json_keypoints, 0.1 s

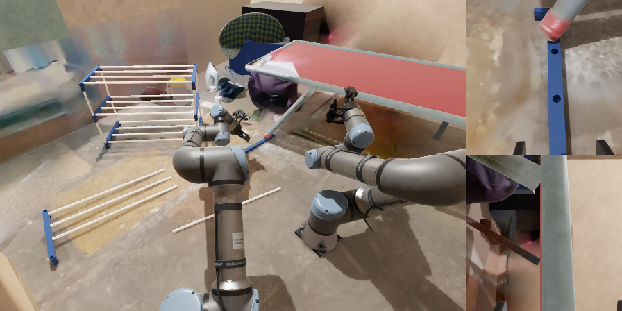R 257 -658 438, 72 -69 1, 0 0 100, 82. L 634 -400 113, 6 -61 -79, -99 -10 0, 56. Camera -271 322 926, 63 -45 -63, -58 -81 -1
{"right": {"points": [170.5, -575.0, 436.8, 257.3, -658.3, 386.6, 256.9, -657.8, 488.5]}, "left": {"points": [626.4, -327.0, 208.0, 596.2, -403.9, 113.0, 671.5, -396.1, 112.9]}}

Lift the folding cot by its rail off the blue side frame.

{"right": {"points": [200.5, -616.8, 438.1, 287.8, -699.1, 397.4, 287.9, -699.1, 478.6]}, "left": {"points": [627.0, -348.4, 171.3, 597.1, -425.2, 76.3, 671.9, -417.4, 76.3]}}
